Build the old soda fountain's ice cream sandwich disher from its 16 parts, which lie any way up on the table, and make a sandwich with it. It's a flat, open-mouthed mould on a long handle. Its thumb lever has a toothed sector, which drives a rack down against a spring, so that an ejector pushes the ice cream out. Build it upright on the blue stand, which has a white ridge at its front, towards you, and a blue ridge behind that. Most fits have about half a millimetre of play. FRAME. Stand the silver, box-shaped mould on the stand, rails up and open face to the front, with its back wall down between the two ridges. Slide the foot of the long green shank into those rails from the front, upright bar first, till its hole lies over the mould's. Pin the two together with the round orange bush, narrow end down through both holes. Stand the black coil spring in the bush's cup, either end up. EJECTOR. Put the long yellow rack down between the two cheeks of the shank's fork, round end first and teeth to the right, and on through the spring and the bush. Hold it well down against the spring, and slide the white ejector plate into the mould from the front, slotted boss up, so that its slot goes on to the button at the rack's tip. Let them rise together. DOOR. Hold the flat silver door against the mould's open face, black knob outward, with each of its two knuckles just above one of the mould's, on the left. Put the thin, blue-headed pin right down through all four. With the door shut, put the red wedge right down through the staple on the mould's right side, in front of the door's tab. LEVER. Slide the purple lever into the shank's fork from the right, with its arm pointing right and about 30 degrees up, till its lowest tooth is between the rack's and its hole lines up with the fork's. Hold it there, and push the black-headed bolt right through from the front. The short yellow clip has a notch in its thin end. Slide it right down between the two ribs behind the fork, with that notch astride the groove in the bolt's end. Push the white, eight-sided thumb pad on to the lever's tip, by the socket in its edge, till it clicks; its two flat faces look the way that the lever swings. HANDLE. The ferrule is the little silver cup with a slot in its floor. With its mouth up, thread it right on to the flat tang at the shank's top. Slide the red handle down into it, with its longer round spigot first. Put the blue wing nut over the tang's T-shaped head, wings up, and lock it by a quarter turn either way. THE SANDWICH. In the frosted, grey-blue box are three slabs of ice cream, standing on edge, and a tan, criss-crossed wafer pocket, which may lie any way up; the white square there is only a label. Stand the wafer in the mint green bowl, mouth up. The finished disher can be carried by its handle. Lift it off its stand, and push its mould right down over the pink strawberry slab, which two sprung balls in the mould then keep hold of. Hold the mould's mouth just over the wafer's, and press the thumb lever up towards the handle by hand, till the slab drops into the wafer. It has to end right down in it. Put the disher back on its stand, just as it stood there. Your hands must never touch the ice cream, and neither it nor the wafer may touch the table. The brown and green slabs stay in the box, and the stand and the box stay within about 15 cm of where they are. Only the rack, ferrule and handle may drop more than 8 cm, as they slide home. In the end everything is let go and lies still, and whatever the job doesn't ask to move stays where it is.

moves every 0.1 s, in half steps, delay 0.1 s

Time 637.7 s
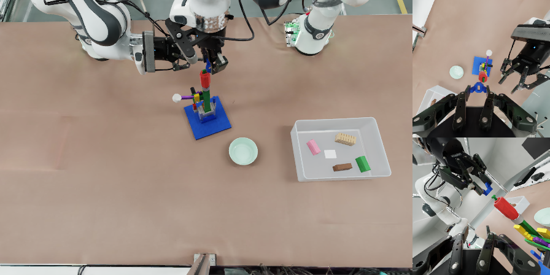C569 R489669393600504494493573432046e362586461 L494654368499600504453496588042e585597442

R479500532501508498500 L474482501492530498490
R479498520501508498500 L486492492492518498490
R480496514501508498500 L495498488492510498490
R482492510501508498500 L499496486492506498490
R483492509501508498500 L499492486492504498490
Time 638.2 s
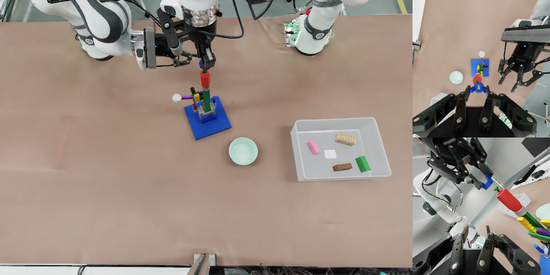C569 R488670396600504494493574433046e362586463 L490655369500600504464497593042e582599441

R483490509501508498500 L498490487491504499490
R483490509499508497500 L500486488491504499490
R482490508499506497500 L500486488491504499490
R482492508501506498500 L500486488491504499490
R482490508501506498500 L500486488491502499490
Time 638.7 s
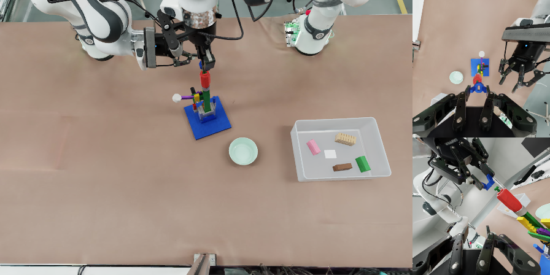C569 R489670397600504494493574433046e361586463 L490656369500600504464497593042e582599441

R482490508501506498500 L500486488491502499490
R482490508501506498500 L500486488491502499490
R482490508501506498500 L500486488491502499490
R482492508501506498500 L500486488491502499490
R484492507501506498500 L500486488491502499490
R488492505 L497486489493502500490
R492494502 L497486494
R496496500 L499490497
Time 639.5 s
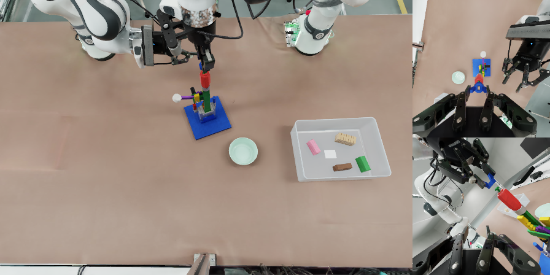C569 R487669398600504492492574433046e360586465 L490655368501600501465500594042e582599441

R496498500 L501492498
L501494498
L501496498
L501496498
L501496498
L501496498
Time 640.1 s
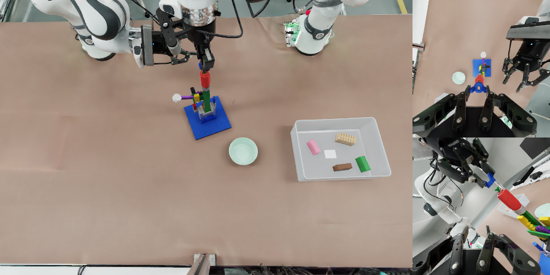C569 R487669398600504492492574433046e359586465 L490654368501600501465500594042e582599441

L501496498
L501496498
L500496500
L502496501
hold
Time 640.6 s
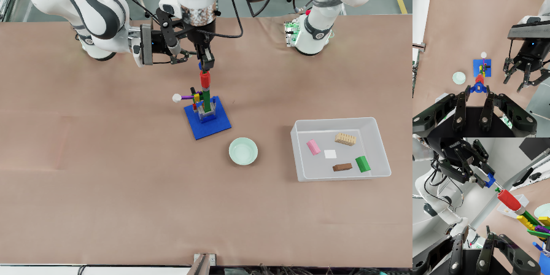C569 R486669398600503491491574433046e359586466 L490654368501600500465500594042e582599441

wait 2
L502500501
L502502501
L502506501
L503508502
L503512502
L503516502
L505520503
L505522503
L507522504
L507520504
